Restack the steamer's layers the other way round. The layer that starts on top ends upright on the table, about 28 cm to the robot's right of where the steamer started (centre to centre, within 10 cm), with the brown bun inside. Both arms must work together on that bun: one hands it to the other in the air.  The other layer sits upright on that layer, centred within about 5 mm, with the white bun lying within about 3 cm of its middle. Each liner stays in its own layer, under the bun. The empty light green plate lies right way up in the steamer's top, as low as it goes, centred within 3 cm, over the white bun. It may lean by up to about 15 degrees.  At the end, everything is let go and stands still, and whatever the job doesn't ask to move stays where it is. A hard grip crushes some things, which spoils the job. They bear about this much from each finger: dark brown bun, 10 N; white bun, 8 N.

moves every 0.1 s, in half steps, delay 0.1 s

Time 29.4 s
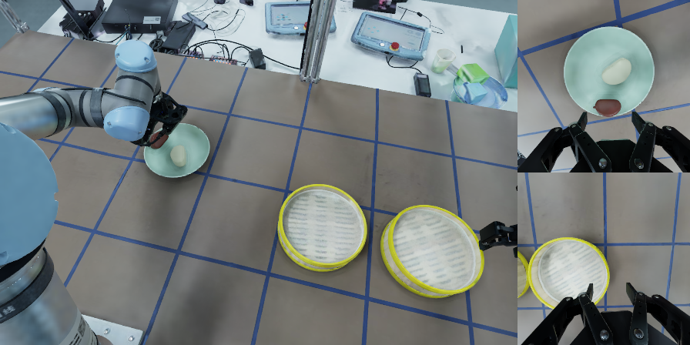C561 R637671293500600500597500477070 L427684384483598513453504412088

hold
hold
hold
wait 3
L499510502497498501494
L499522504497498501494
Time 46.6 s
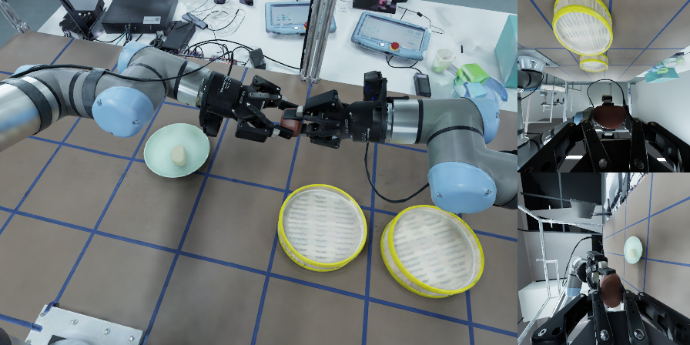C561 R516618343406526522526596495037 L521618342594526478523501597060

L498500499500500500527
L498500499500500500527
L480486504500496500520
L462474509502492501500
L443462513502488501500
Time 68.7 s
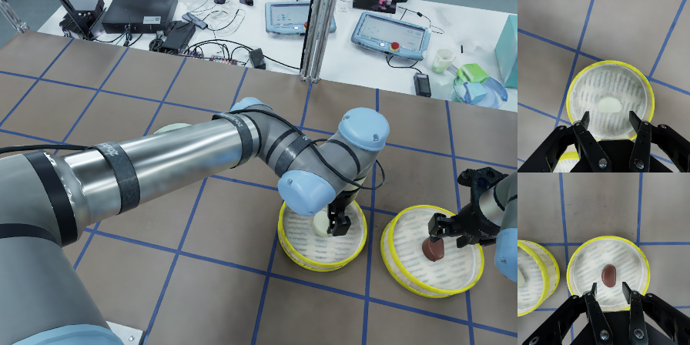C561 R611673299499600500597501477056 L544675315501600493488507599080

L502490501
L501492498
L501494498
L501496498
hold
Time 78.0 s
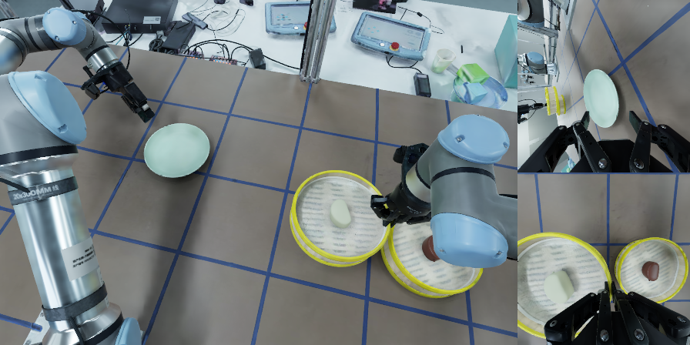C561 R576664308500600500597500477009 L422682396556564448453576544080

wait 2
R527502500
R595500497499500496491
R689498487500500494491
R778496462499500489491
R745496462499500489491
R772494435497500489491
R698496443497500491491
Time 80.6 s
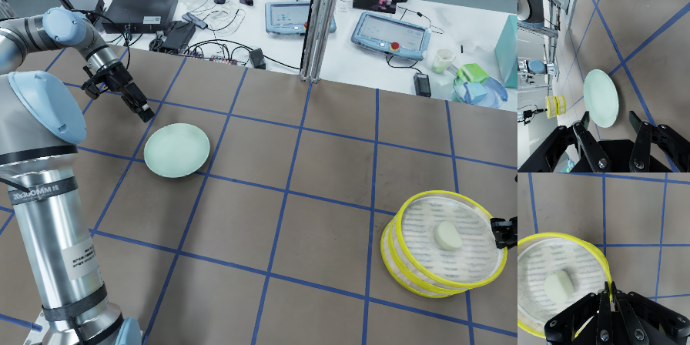C561 R634663294508600498597492478009 L422682396556565448453576544080

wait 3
R501504498
R501504498
R501506498
R501508498
R501510498
R500510500
R500510500
R500510500
R500508500
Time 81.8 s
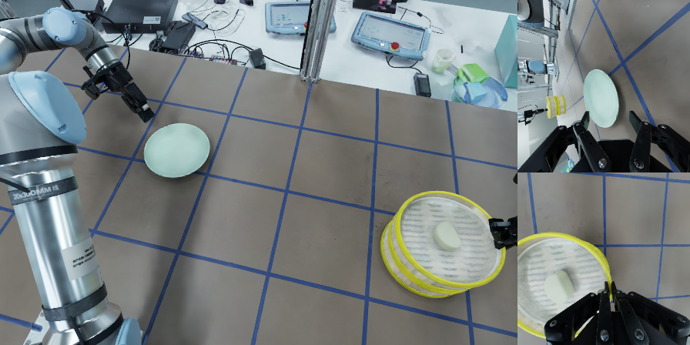C561 R634664294508600498597492478009 L422682396556565448453576544080

R501508498
R501508498
R501508498
R501508498
R501508498
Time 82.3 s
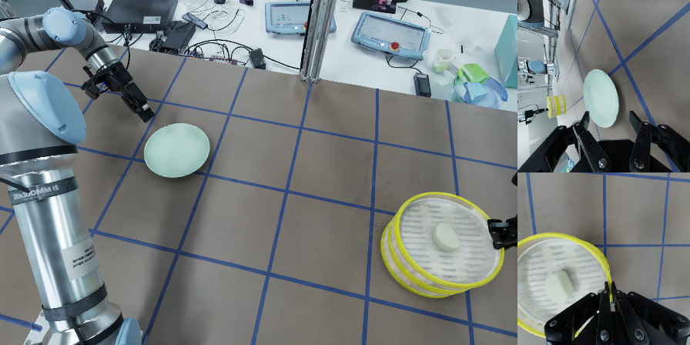C561 R634665294508600498597492478009 L422682396556565448453576544080

R501508498
R503506499
R505506497
R505506497
R507504498
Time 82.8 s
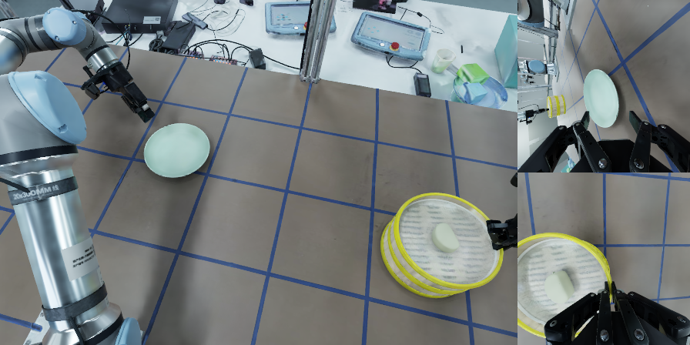C561 R635666294508600498597492478009 L422682396556565448453576544080

R507504498
R507504498
R508504496
R509504497499502502491
R509504497
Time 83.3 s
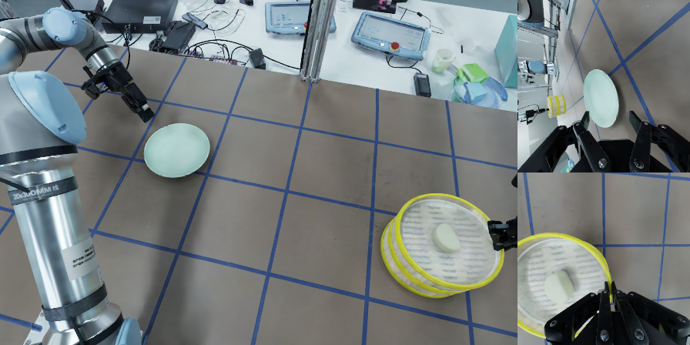C561 R636667294508600498597492478009 L422682396556565448453576544080

R509504497
R507502498
R505502497501500503491
R505504497
R505506497
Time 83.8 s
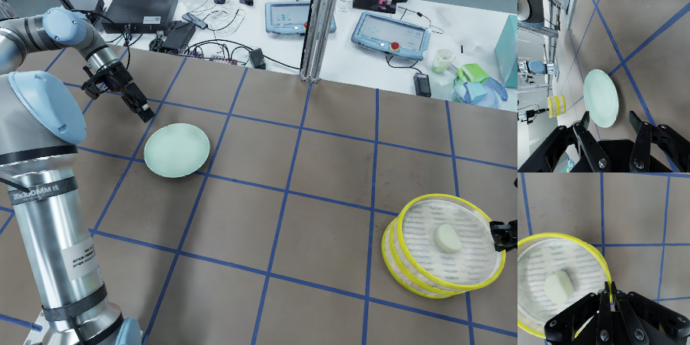C561 R637667294507600498597493477009 L422682396556565448453576544080

R504508499501500504491
R503508499
R503508499
R503508499501500504491
R503508499
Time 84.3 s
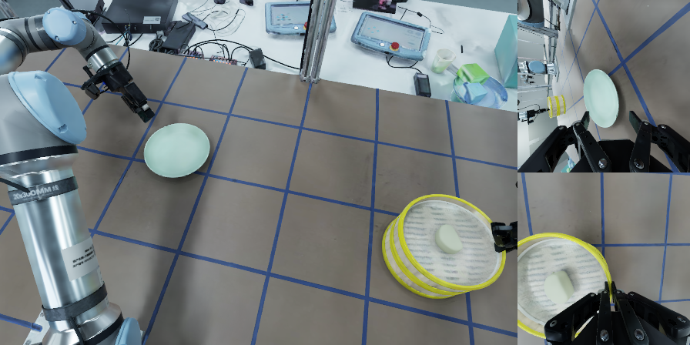C561 R637668294505600499597495477009 L422682396556565448453576544080

R503506499
R503506499
R503506499501500503491
R503508499
R503508499501500504491
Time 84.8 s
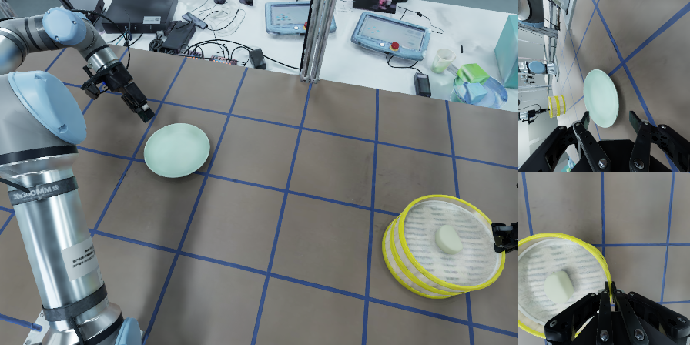C561 R637669294503600499597497477009 L422682396556565448453576544080

R501508498
R501508498
R501508498501500504491
R501508498
R501508498
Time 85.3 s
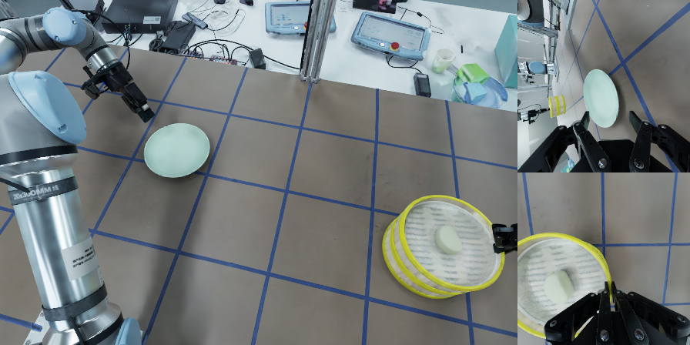C561 R638670294501600499597499477009 L422682396556565448453576544080

R501506498
R500504500
hold
hold
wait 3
R500500500500500500521
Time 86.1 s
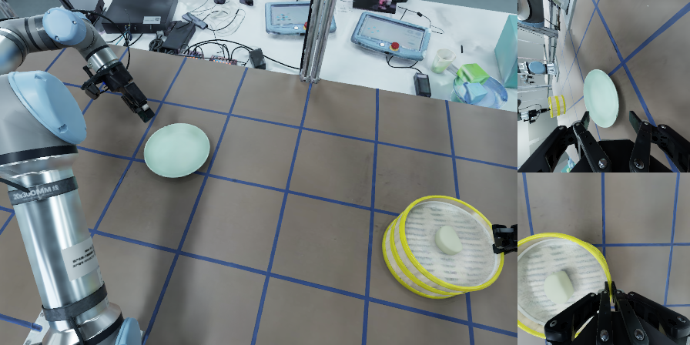C561 R638671294500600500597500477009 L422682396556565448453576544080

R500500500500500500521
R500500500500500500521
R500498500500500500521
R501474498500500500512
R500450500
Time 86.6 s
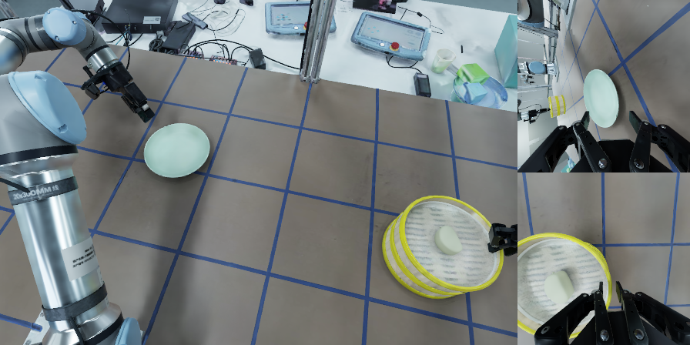C561 R638671294500600500597500477030 L422682396556565448453576544080

R510412488
R522382478
R542366459
R557360445
R559372441
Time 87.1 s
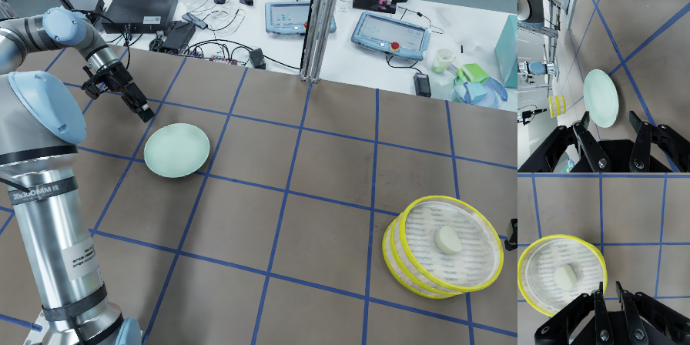C561 R641656290500600499597500477030 L422682396556565448453576544080

R558386443
R541418456
R528446471
R516470484
R507484492
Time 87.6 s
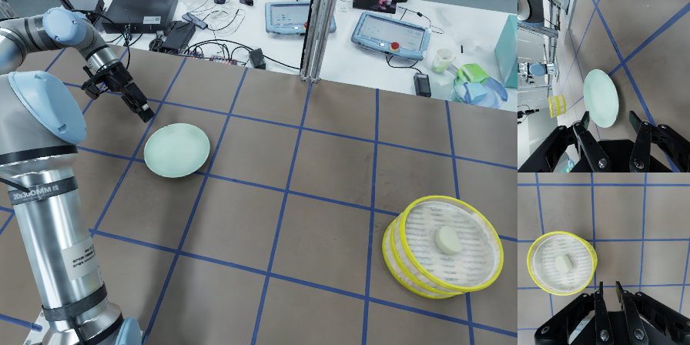C561 R648643284500600499597500477030 L422682396556565448453576544080

R503492497
R503494499
R500496500
hold
hold
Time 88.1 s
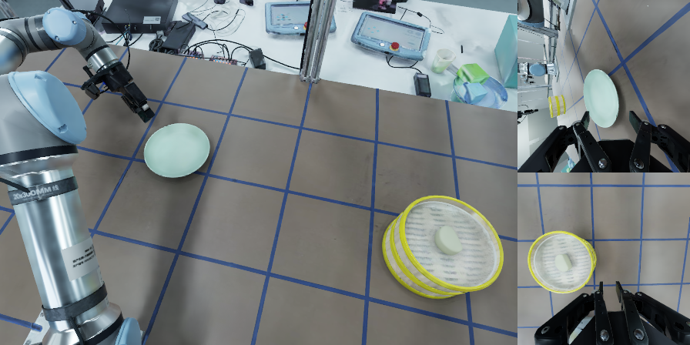C561 R648642283500600500597500477030 L422682396556565448453576544080

hold
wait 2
L500512500500500500460
L499524502500500500460
L499528502500500500460
L501536498
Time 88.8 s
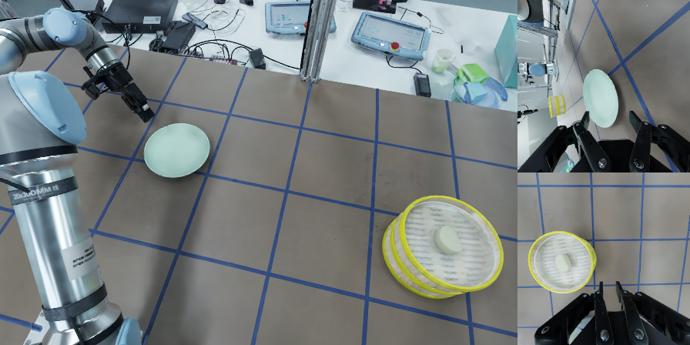C561 R648642283500600500597500477030 L422683396556565448453576544073

L504540495498500499460
L506544494498500499466
L512542487500500500481
L520542483500500500482
L526540479500500500485
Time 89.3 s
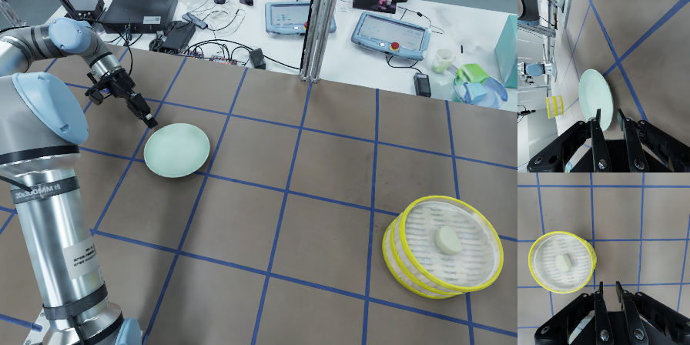C561 R648642283500600500597500477030 L423689395556564448453577544028

L523528482500500500494
L517518485
L514514488
L511510491
L510508495
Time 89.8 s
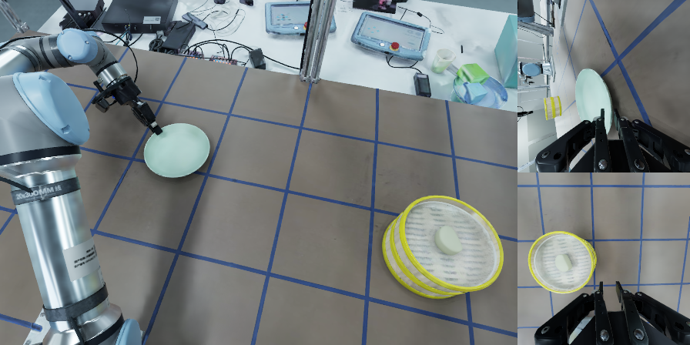C561 R648642283500600500597500477030 L426693392556564447453577544021

L508504496500500500478
L505502497500500500478
L504498499500500500478
hold
L502496501500500500485
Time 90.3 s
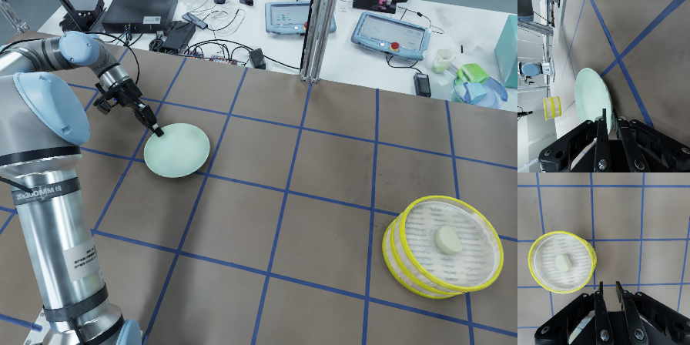C561 R648642283500600500597500477030 L426694392556564447453577543003

L502496501
L500494500
L500494500
L504472499
L508448496
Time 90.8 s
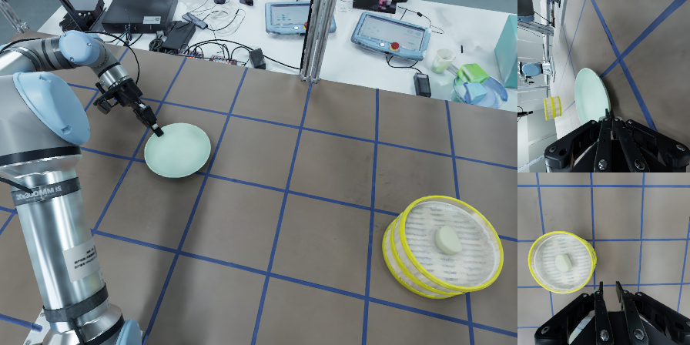C561 R648642283500600500597500477030 L427693392556564447453577543003

L536422484
L562402471
L589394459
L609392448
L621392442
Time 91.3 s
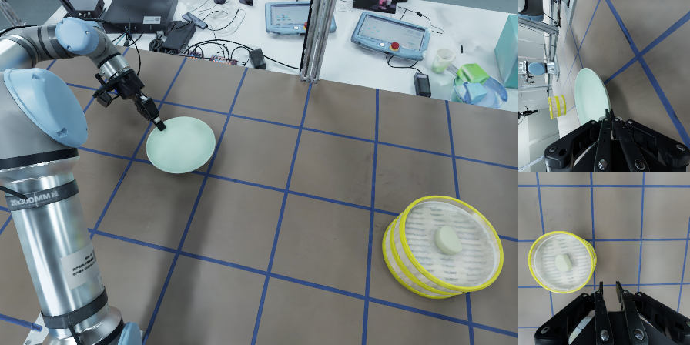C561 R648642283500600500597500477030 L435680388556564447453577544003

L628394440
L631394437
L631394437
L631394437
L631396437
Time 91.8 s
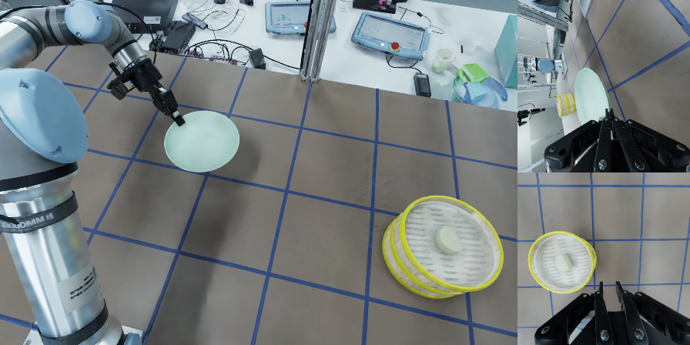C561 R648642283500600500597500477030 L454664379556564447453577544003

L631396437
L631396437
L619406443
L604416449
L574442465
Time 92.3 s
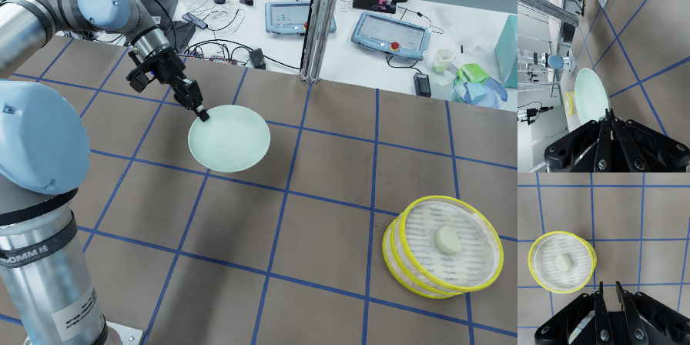C561 R648642283500600500597500477030 L473648370556564447453577544003

L547464477
L525480487
L513490493
L505496497
hold
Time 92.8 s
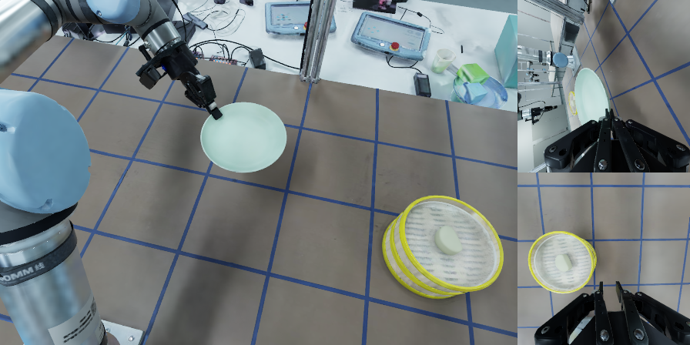C561 R648642283500600500597500477030 L479644367556564447453577543003

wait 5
L510504501
L541512503503500503497
L594522501504502508497
L659534494507502511497
L726542482508500515497
